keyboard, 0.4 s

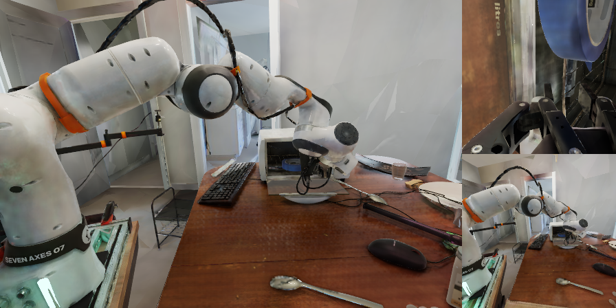R 342 336 897, 8 58 81, 7 -82 57, 34. Camera 407, -2 28 96, 100 7 0

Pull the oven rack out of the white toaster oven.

-
